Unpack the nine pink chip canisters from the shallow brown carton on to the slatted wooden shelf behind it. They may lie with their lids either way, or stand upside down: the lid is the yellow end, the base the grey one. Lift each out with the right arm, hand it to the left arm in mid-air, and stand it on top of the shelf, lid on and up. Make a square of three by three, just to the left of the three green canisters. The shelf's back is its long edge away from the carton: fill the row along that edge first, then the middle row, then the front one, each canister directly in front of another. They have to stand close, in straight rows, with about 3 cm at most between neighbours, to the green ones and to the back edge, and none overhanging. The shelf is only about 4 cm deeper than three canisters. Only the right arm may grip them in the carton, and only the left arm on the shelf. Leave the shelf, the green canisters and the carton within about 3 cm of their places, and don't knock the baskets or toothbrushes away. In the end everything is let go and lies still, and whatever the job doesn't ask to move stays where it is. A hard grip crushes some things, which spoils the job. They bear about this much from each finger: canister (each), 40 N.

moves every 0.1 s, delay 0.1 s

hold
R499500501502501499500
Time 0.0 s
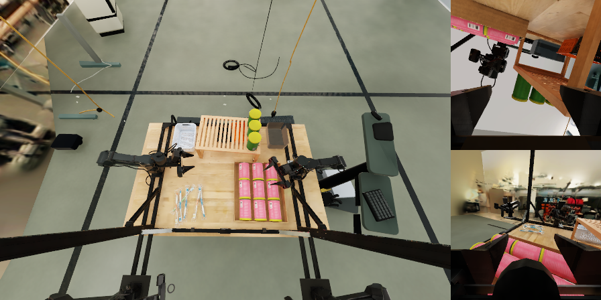C566 R555709301408497462462492592080 L452719331596523514480527594080

R499499502505502497500
R498499503508502495500
R497500505510502493500
R496499506513502492500
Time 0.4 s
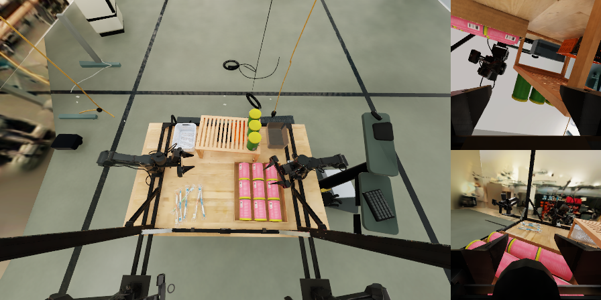C566 R555708302407503464464486592080 L452719331596523514480527594080

R495499506515502491500
R494500506516502489500
R492500508518501488500
R491500509519500487500
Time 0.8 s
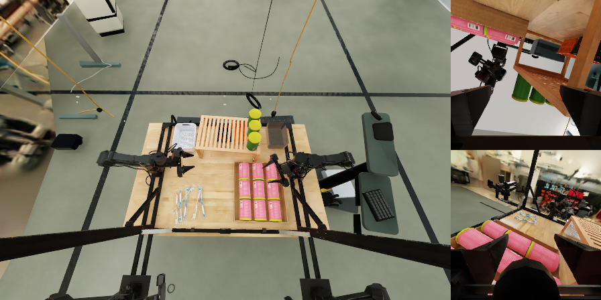C566 R553707304407522470464472589080 L452719331596523514480527594080

R489501509520499486500
R488502509521497484500
R486504511522496483500
R485505511521494483500
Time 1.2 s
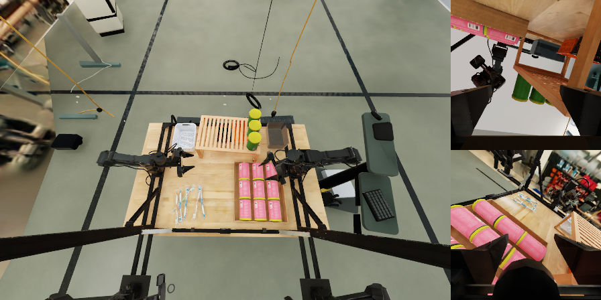C566 R548708308417552478452456576080 L452719331596523514480527594080

R484507511520492482500
R484509512520491481500
R483510511518489481500
R483512512517488481500
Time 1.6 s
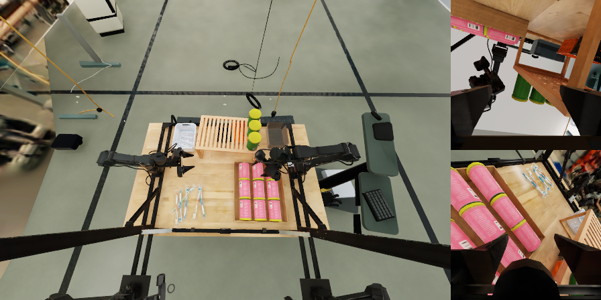C566 R542712312435575486434453559080 L452719331596523514480527594080

R484513512515487481500
R485515512514487480500
R486518511512486480500
R487518510510486482500
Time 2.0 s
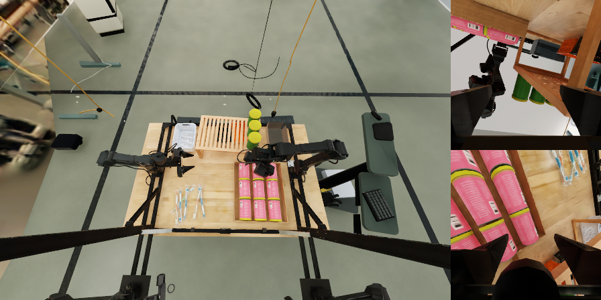C566 R536717317460591493414465536080 L452719331596523514480527594080

R489518510508486483500
R490517510507487484500
R492517509505488485500
R494516508504489487500
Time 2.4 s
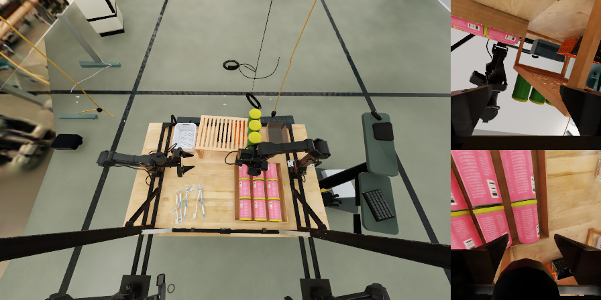C566 R531725322486599498402486513080 L452719331596523514480527594080

R495513507503491489500
R497511505502493491500
R498508504501495493500
R499505503501497496500
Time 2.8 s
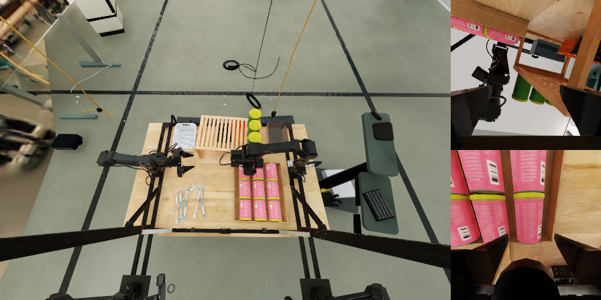C566 R530729324498600499400498504080 L452719331596523514480527594080

R500502501
hold
hold
hold
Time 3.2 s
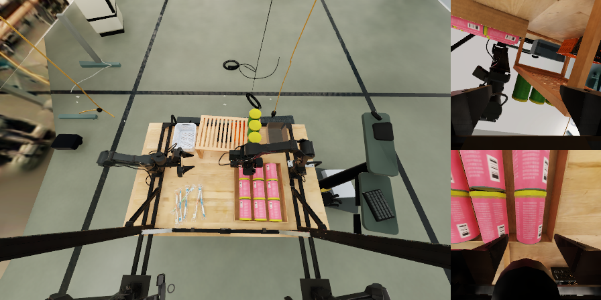C566 R529729324500600500400500501080 L452719331596523514480527594080

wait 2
R500503500 L501499499
R500505501 L502498497
R500509500 L505495494
R501511500499501500500 L506494493
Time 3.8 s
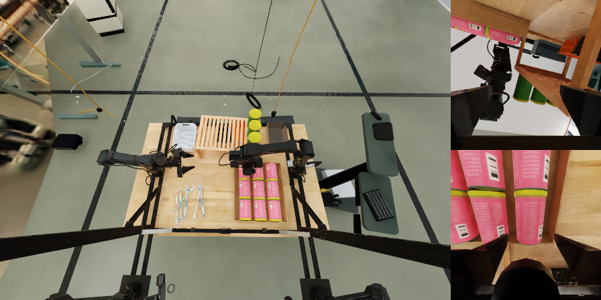C566 R529731324500600500400500501080 L452719330596523514480527594080

R500513500 L507493491
R500514500 L508492490
R500514500 L508492491502501499500
R500513500 L508492491504502498500
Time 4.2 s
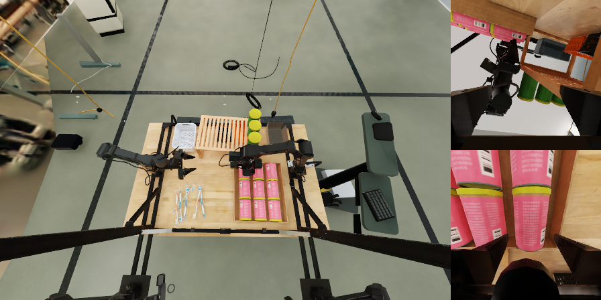C566 R530736324500600499400500502080 L455716326596523514480527594080

R500513500 L508492490506503498500
R500513500 L508491490507504498500
R500513500 L508492490507505497500
R500513499 L508493490507505497500
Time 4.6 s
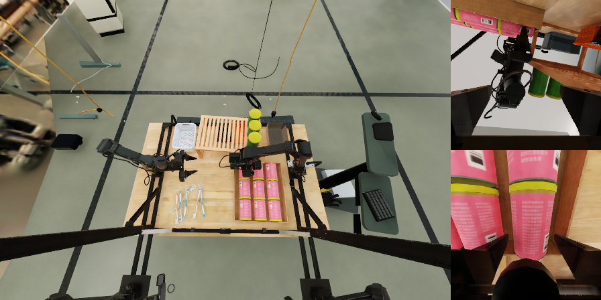C566 R530741324500600499400500502080 L458713322598519511485519597080

R500511499 L508492490507505497500
R500509500 L508493490507505498500
R500505500500501500492 L508492490507505498500
R500503500500501500492 L508492489507505497500
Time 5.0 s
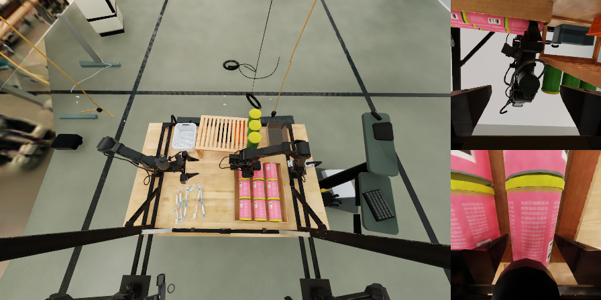C566 R530745324500600499400500502078 L462711318599516506493510599080

R499501500500501500484 L508492489508505497500
R500500500500500500484 L508491490508505497500
R500498500500500500484 L509493492507504497500
R500496500500500500492 L510496493507504497500
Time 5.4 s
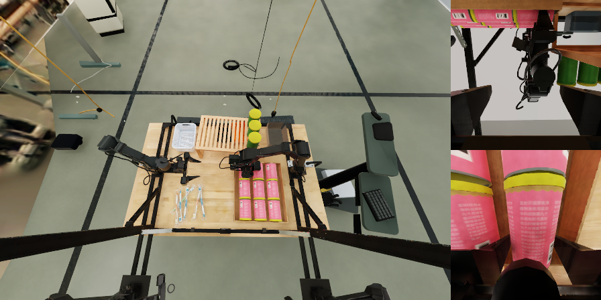C566 R530746324500600499400501503068 L465708314599512500500500600080

R500491500500500500492 L512497496507505497500
R500487499500500500492 L514498498507505498500
R500485500 L515499499507505498500
R500486500 L515499499507505497500
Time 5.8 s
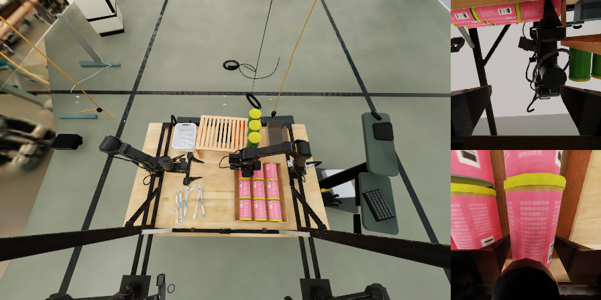C566 R530742324501600499400501503068 L470707313599509494507491599080

R500486500 L514499499508505497500
R500485500 L514499498508505497500
R499485501 L515500499507505497500
R500485501 L515499499507505497500
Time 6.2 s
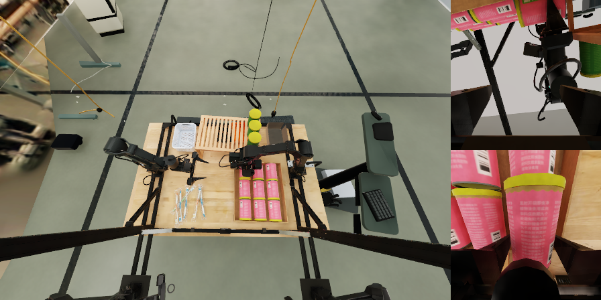C566 R530736324501600499400501503068 L476707312599506488513480597080

R500485500 L515499499507505497500
R500485500 L514500499508505497500
R500485500 L514499499507505497500
R500485500 L514499499507504497500
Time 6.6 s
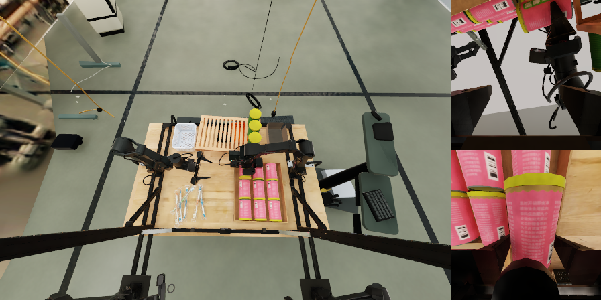C566 R530731324501600499400501503068 L482707312598503481519471594080

R499486499498502502490 L515499499507504497500
R498488497496505503490 L515499499508505497500
R495490494493509505490 L515499498508505497500
R494491492490513507490 L514500499507505498500
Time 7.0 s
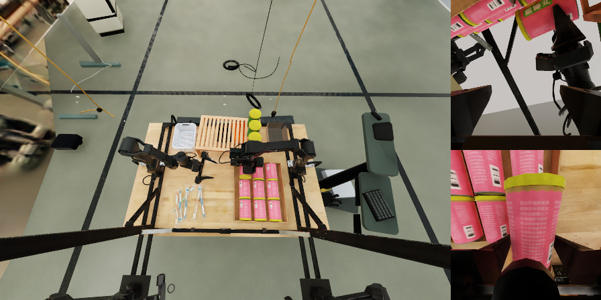C566 R529726324498600496400498508068 L487707311597501475524461589080

R493492491489515509490 L514500498507505498500
R493493491489515509490 L515499499507505497500
R493493492489515509490 L515499499508505497500
R493492491488515508490 L514499500508504497500
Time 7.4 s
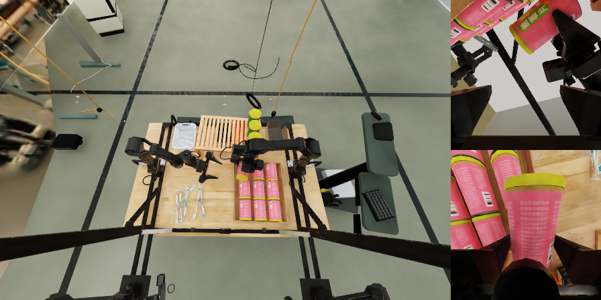C566 R526723320484597484405489529068 L493706310595501468528452583080

R493493491488515508490 L514499499507504497500
R493493492489514508490 L513500499506504498500
R496495495493509505490 L509499499504503498500
R497495495494509505490 L508501500503502499500
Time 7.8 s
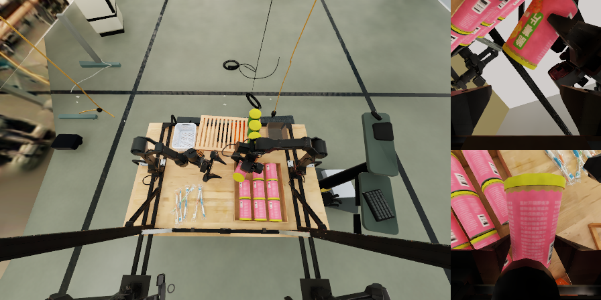C566 R523720317469591474415485551068 L499706310593500462531443576080

R496495495493510506490 L509500499502502499500
R495495495492510505490 L510499500502501499500
R495495495493509505490 L509500500
R496495495493509505490 L508500500
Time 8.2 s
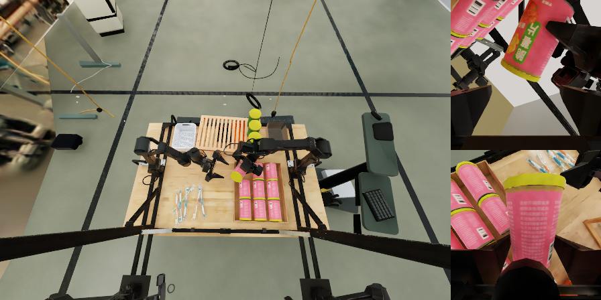C566 R522718315460587471422484561068 L502706310592500461532441575080

R496495495493509506490 L507500500
R497496496495506504490 L506500499
R497497496496506503490 L504500500
R497497497495506503490 L502500500
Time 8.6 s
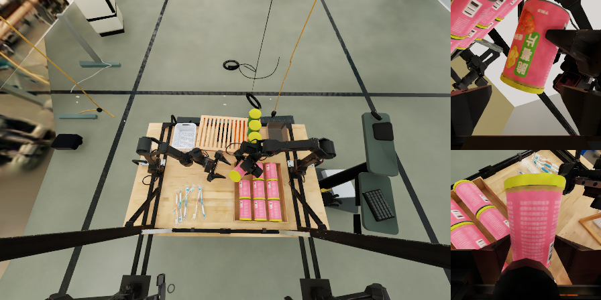C566 R521717313451582470430485570068 L504706310592500460532441574080

R497497497495506504490 L502500500
R497496497495506504490
R498497497496506503490 L502501500
R498497497496506503490
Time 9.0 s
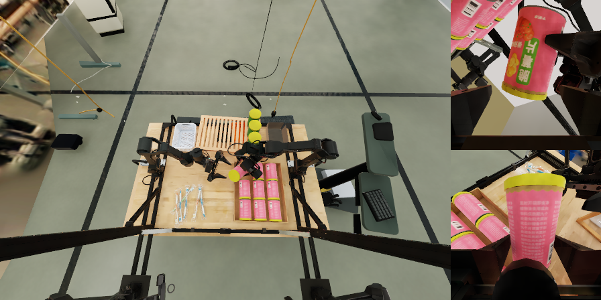C566 R519716312445577469437486577068 L505706310592500460532441574080

R497496497496506504490
R497496497495506504490
R497497497495506503490
R498497497496505503490
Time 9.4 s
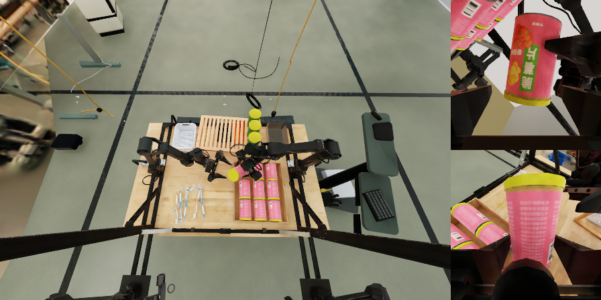C566 R518714311439573470445488583068 L505706310592500460532441574080

R497497497496505503490
R497497497496506503490
R498497498497505503490
hold
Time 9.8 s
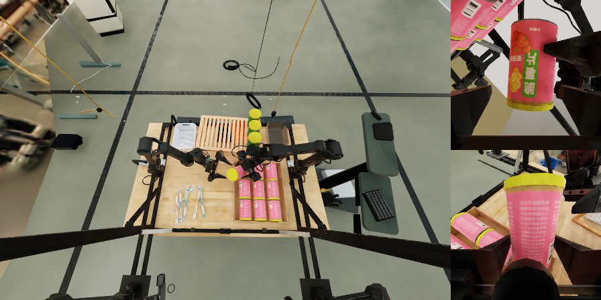C566 R517713310434569471452491587068 L505707310592500460532441574080

hold
hold
hold
L500498500
L500496500
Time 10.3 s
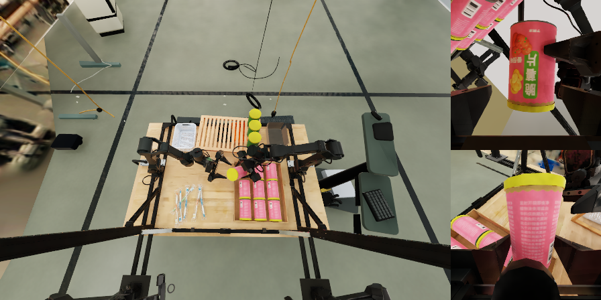C566 R517713309433568471453491588068 L505707310592500460532441574080

L500491499
L501490499501499499500
L504491499
L506494497
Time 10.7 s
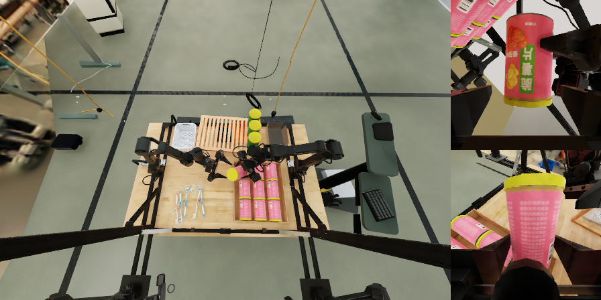C566 R517713309433568471453491588068 L506704309592500461532441574080

L508497496
L511498496
L511499495
L511499495
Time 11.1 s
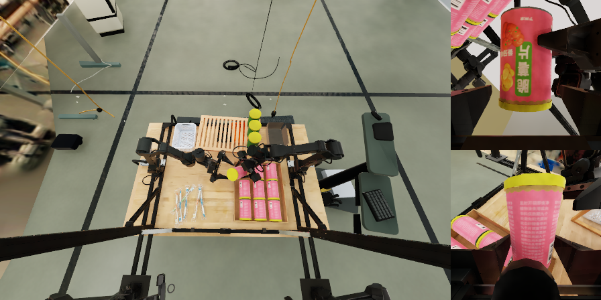C566 R517713309433568471453491588068 L509703308592500461531440574080

L510499496
L511499496
L509499496
L508499497499500499500
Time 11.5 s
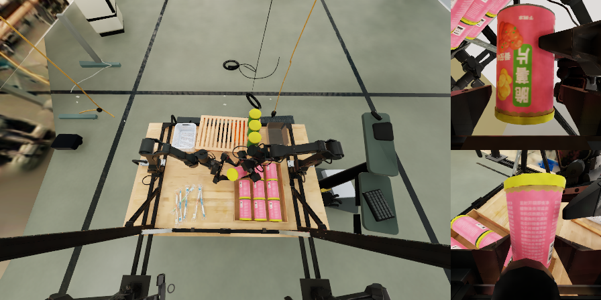C566 R517713309433568471453491588068 L513703306592500461531440574080

L505499499500500499492
L502499500500500500492
L500499500500500500484
L500499500500500500484
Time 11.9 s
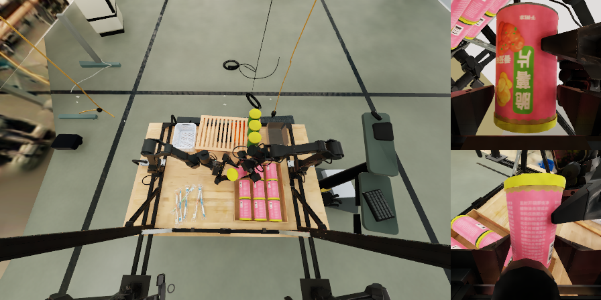C566 R517713309433568471453491588068 L515703305592500461531440574071

R500500500500500500514 L500499500500500499484
R501500501500500500512 L500499500500500499492
R504500503500500500510 L499498499500500500492
R507501504 L498497498500500500492
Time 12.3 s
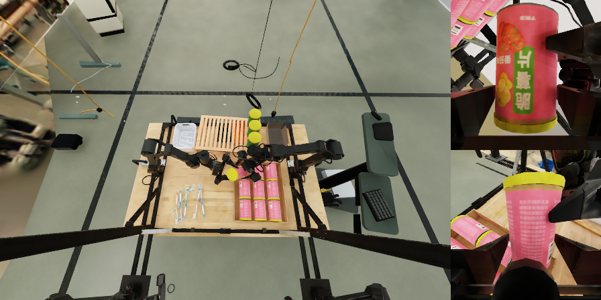C566 R517713310432568471453491588078 L515703305592500461531440574069

R510501505 L496494497
R513502507 L493491496
R514501507 L492490495
R513502507 L492490495
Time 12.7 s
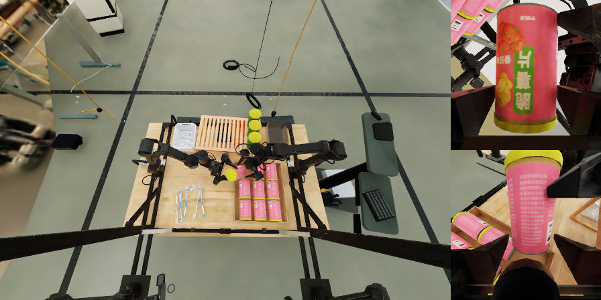C566 R521713312432568471453491588079 L513700304592500461531440574069

R511503503501497498500 L492490496498498501490
R510503501503495497500 L492490499497496501490
R506504495507491495500 L492491504493491503490
R503505490509488493500 L491492507490487504490
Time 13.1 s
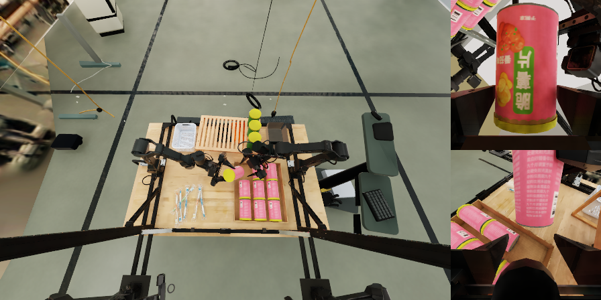C566 R526714313436570470449490585079 L510696303594500465529443577069

R502506487510486492500 L491493510488485505490
R502506487511485492500 L491493510488485505490
R501505487511485492500 L491494510488484505490
R501506487511485492500 L491494511488484505490
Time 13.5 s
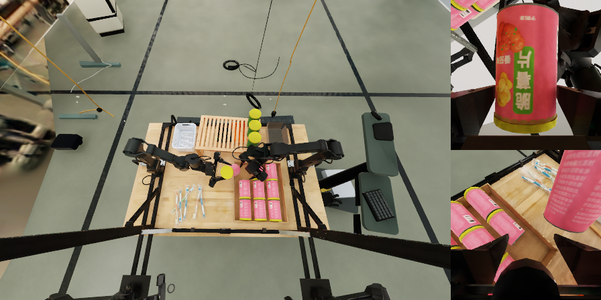C566 R526716308450581469432485571079 L506694307599503485515456589069

R502506487511485492500 L491493512488484505490
R502506487511485492500 L491494511488484505490
R502507488511485492500 L491493510488484505490
R502508490511485492500 L491493511488484505490
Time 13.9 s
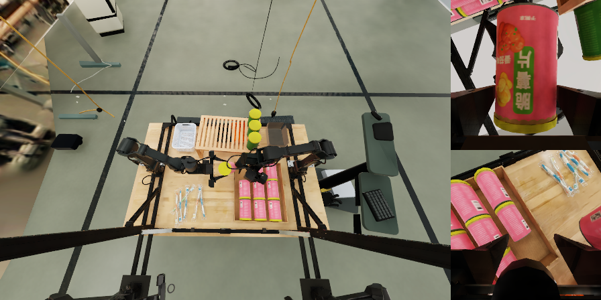C566 R527719303466590473416484553079 L503691311599510507496471595069

R501506495507491495500 L494495506492491502490
R501507497506492495500 L495496506493492502490
R501509496507491495500 L494495506492490503490
R501508496507491495500 L494495507492490503490
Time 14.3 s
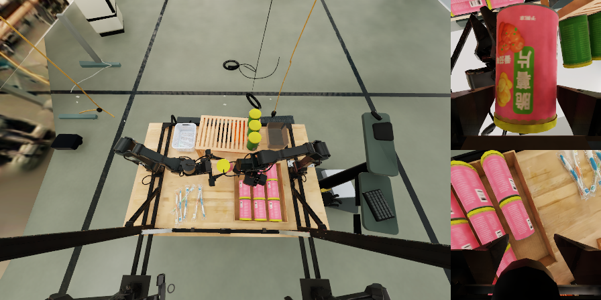C566 R528722300479596479408487536079 L500689314596518523480482596069

R501507497506491495500 L495496506493491502490
R501507498506491495500 L496496505494492502490
R502508497506491496500 L495496505494491503490
R501506498505494497500 L496497504495494502490
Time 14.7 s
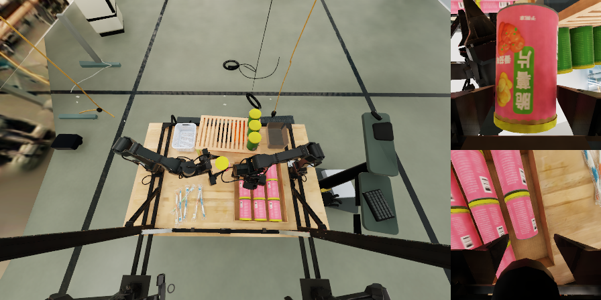C566 R528725299486598485404491525079 L498688316592523532470488595069

R501505498504494497500 L497497503497496501490
R501505498505494497500 L499498502498497500490
R501505498505494496500 L499498502498497500490
R501505498504495497500 L499498501498498500490
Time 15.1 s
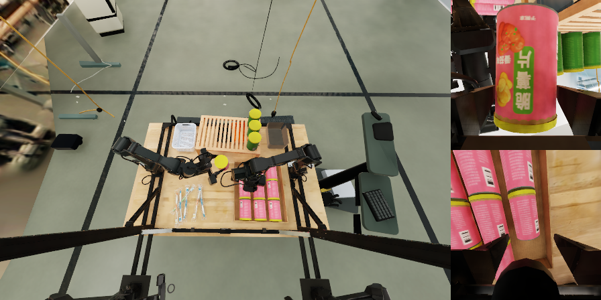C566 R528727298492599490402493516079 L497687318590526536465491593069

R501504498504495497500 L499499501498498501490
R500503499503496498500
R500503499502496498500
R500504499502496498500
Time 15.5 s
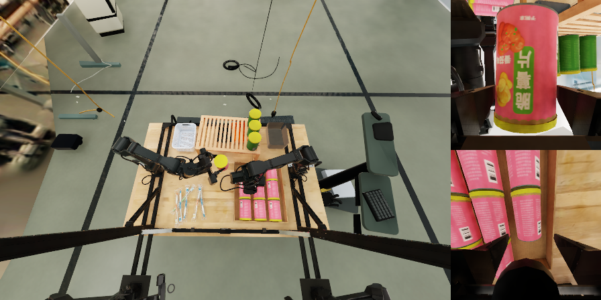C566 R529728297496600494401497510079 L496687318588527538463493592069

R501505498503496498500
R501504497503496498500
R501504498503496498500
R501503499502497498500
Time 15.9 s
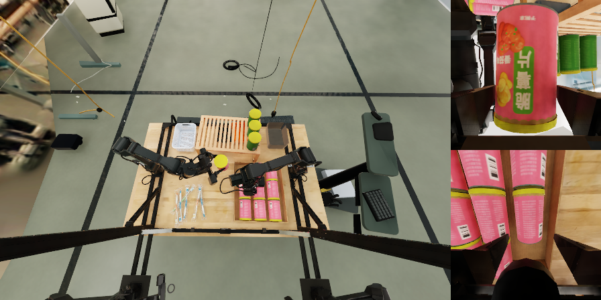C566 R529730297499600498400499504079 L496687318588527538463493592069

R500503499
R500503498501499499500
R500503499
hold
